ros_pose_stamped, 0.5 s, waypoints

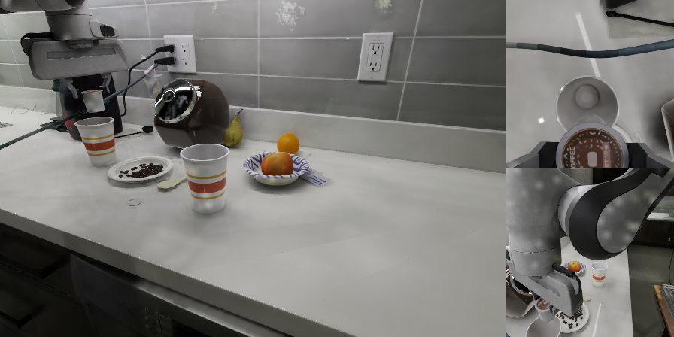R 524 293 191, 3 -4 -100, 95 -30 4, 48. Camera 52 -349 296, 83 38 -41, 42 -91 0
pose: {position: {x: 0.5236, y: 0.2928, z: 0.1915}, orientation: {x: 0.807, y: 0.590, z: -0.001, w: 0.026}}
gripper: {position: 0.0481}

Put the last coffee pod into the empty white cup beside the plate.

pose: {position: {x: 0.5205, y: 0.3090, z: 0.1835}, orientation: {x: 0.796, y: 0.606, z: -0.002, w: 0.002}}
gripper: {position: 0.0457}
